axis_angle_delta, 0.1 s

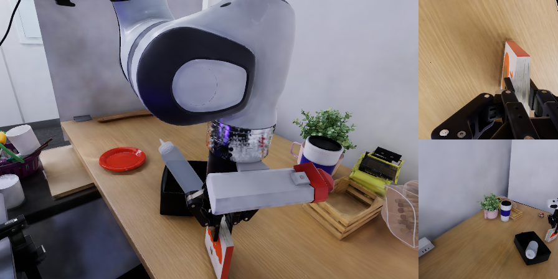R 465 -110 84, -1 0 -100, -88 47 1, 20. Camera 246 -275 399, 63 63 -45, 74 -67 9

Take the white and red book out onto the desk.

position: 0.6 -0.1 -0.5; rotation: 0.65 -0.53 0.55 0.6; gripper: 0.0
